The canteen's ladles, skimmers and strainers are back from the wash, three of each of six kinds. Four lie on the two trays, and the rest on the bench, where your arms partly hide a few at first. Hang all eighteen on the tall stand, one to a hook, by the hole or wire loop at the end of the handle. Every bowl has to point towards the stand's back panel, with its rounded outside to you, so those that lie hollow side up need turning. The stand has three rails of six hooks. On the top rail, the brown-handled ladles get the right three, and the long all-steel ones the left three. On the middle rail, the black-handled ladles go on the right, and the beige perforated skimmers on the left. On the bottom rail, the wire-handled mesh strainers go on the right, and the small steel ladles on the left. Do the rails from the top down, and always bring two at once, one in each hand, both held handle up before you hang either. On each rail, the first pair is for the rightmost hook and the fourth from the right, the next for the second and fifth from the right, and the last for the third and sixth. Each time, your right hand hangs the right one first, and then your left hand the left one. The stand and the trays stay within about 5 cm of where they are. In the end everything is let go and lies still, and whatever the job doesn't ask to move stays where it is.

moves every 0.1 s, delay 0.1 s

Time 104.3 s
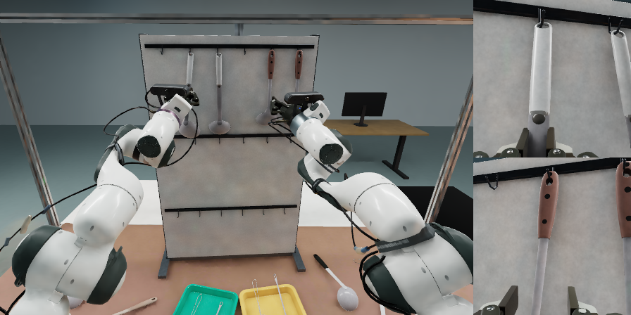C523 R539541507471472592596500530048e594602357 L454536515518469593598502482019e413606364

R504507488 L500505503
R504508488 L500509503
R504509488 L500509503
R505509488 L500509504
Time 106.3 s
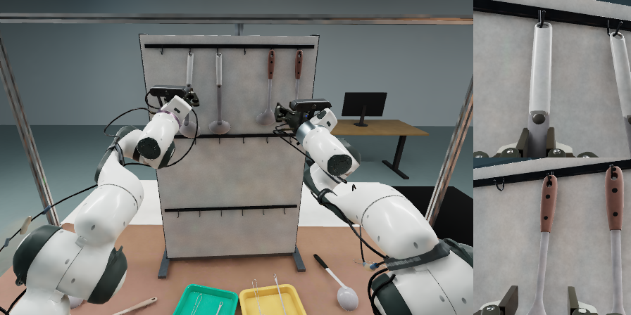C523 R542545498472473592596501529048e593602346 L454536515518468593598501481019e413606364

L499508504
L499508504
L499508504498499499533
L499508504498499499533
L499508504498499500533
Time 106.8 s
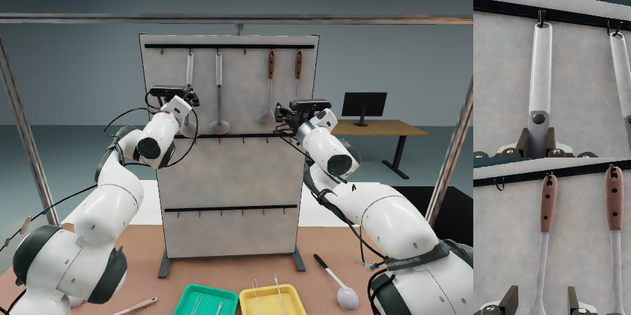C523 R543545498472472592596501529048e593603346 L454537515518468593598501481028e413606364

L499505503499499500523
L500499500500499500511
L500495498
L500494498
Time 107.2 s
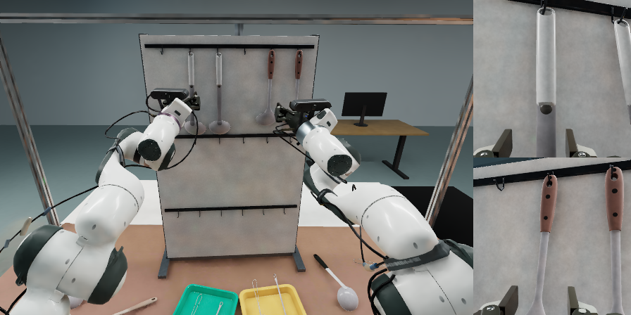C523 R543545498472472592596500529048e593603346 L454539516518470594598500481052e413606364

L500494498
L500495498
L500496499
L499497500
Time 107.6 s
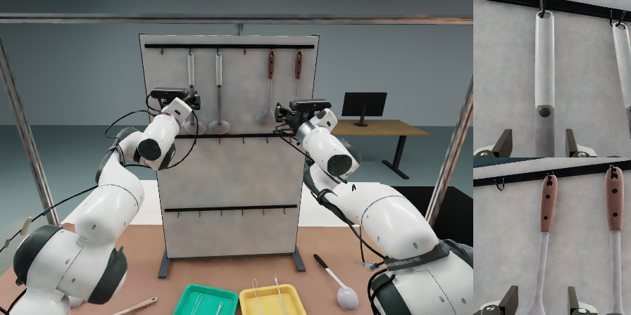C523 R543545498472472592596500529048e593602346 L454538516518469593598501481052e413606364

hold
R517514493496501499500 L497504487
R535529485491502499500 L495509474
R551543479486504499500 L492516462
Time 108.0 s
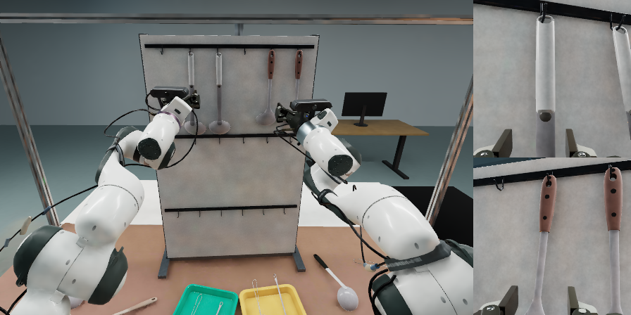C523 R546546496473473593596501528048e596602342 L453537514517468593598501482052e413606361

R557555477482504498500 L491524455
R557563478481504497500 L483535458496500499500
R555565478481504497500 L476546463494500499500
R554565478481504497500 L465558476490498499500
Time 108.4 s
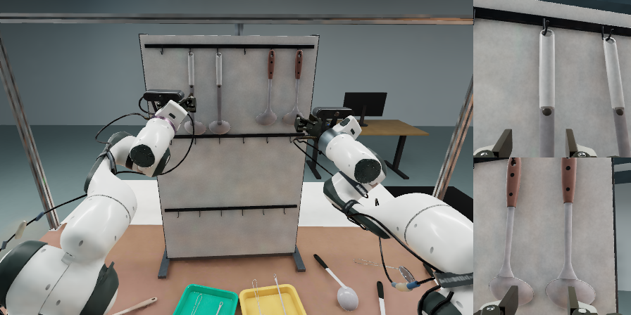C523 R564559489477489597597505524048e610599329 L450540501516470594598499483052e412605348

R555562475482505497500 L458568487487498500500
R559560469483506496500 L453578497484497501500
R562559465483506496500 L452584503481497502500
R564560462483506496500 L454589505479498502500
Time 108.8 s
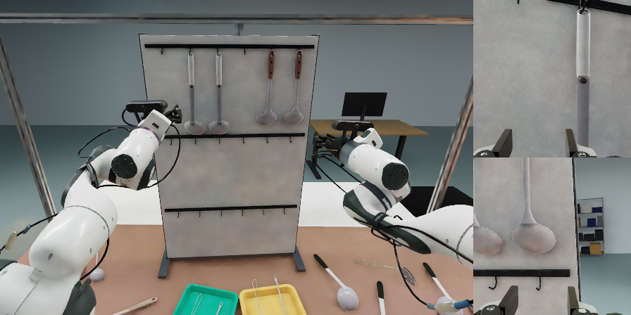C523 R581576484481507598598509518048e628600319 L434553498511480597599493487052e405604337

R564560460483506496500 L458590506478499503500
R563560460484505496500 L462592507478500503500
R563559460484505496500 L466593508477500504500
R562558461485504497500 L469594509477501504500
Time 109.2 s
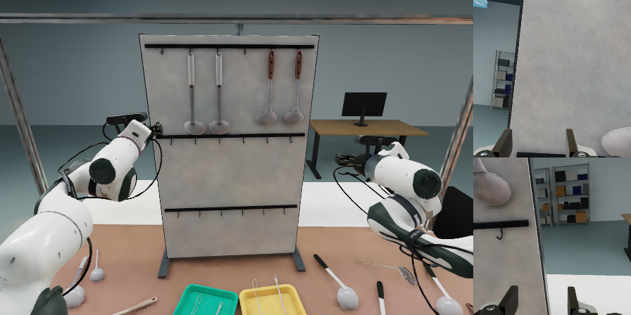C523 R601593475487524596599509511048e642607307 L415570498505497600599487495052e397602330

R562557461485504497500 L471594509477502505500
R561555461485504498500 L472594509478503505500
R560554461485504498500 L473594510477503505500
R560552461486504498500 L475595511477504505500
